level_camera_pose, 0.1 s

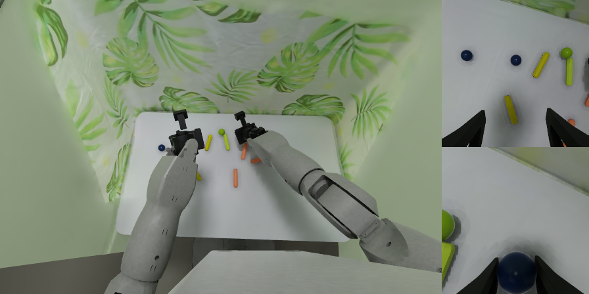R 83 961 487, -29 79 54, 88 1 47, 34. L -125 716 328, -11 87 48, 97 -1 24, 58. Base. Head 0 66. Camera 984, -1 92 39, 100 1 0
R521740372471579554588501547034 L469679332489587548597499524058 B500500500 E500500

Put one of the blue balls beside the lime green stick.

R521741371471579553588501547023
